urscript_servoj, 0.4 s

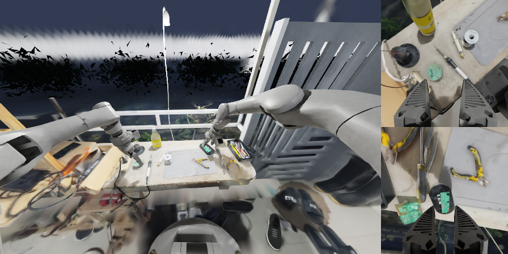R joints 48 -10 -141 -50 -42 38 6, 703 -112 73, 36 12 -93, -33 95 0, 62. L joints -12 66 65 -93 -29 78 -52, 518 392 97, 9 -9 -99, -56 -83 2, 108. Base. Camera 45 27 666, 84 1 -54, 1 -100 0
servoj([0.8347, -0.1785, -2.4533, -0.8652, -0.7265, 0.6708, 0.1075]) # right
rq_move(123) # right
servoj([-0.2046, 1.1526, 1.1301, -1.6294, -0.4996, 1.3643, -0.9074]) # left
rq_move(25) # left
set_base([0.000, 0.000, 0.0000])

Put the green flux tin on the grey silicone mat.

servoj([1.0042, -0.3933, -2.4212, -1.2404, -0.3869, 0.6297, 0.4885]) # right
rq_move(77) # right
servoj([-0.4226, 0.8894, 1.4223, -1.1809, -0.3777, 1.3346, -1.0221]) # left
rq_move(41) # left
set_base([0.000, 0.000, -0.0012])
